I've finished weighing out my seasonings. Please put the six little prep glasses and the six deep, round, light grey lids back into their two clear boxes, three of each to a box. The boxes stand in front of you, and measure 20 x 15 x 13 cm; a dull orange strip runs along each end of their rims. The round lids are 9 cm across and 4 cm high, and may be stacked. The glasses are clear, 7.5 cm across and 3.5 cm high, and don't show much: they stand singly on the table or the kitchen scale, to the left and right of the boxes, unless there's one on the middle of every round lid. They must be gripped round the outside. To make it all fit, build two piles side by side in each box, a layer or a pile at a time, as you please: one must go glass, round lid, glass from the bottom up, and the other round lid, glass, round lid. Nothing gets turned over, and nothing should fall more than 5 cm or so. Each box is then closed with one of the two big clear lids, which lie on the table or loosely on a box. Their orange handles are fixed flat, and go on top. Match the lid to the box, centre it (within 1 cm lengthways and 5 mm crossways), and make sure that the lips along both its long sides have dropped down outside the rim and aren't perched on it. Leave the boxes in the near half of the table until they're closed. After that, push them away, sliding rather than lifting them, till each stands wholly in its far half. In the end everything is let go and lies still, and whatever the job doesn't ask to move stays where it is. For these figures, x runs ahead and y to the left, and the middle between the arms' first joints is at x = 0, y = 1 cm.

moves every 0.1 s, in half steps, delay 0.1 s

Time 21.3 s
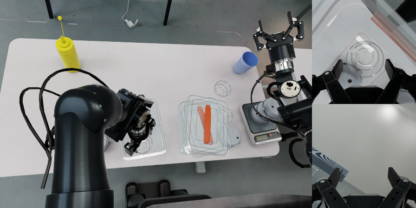C567 R626622391480476595582443503088e643623269 L522703287521597486560499580087e485585279

hold
L500480500
L500460500
L500428504
L500408506
L491394509
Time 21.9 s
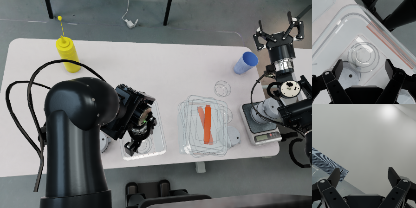C567 R626622391480476595582443503088e643623269 L522694286521597485560499580087e483577279

L483390509e466410477
L459428509
L437466509
L424488502
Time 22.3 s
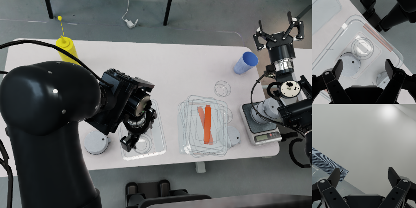C567 R626622391480476595582443503088e643623269 L517677287521597486561498580087e477563276

L426492501e473478484
L426496501e479480486
L426496503
L458498503
